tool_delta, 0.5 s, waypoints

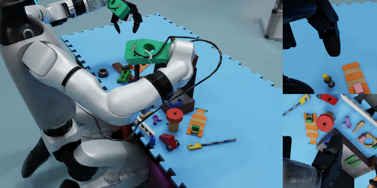R 43 439 580, -19 94 -28, -21 24 95, 89, tips -3 32 126, -5 135 121, -42 46 51. L -59 482 1015, -2 96 -27, -95 -11 -30, 51, tips -7 -58 130, -10 -118 125, -46 -48 60. Camera 655, 0 62 79, 100 0 0

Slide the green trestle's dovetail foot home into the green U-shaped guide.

R500500500500500500506t500501500i500499500 L498488565517461544497t500501500i500500500
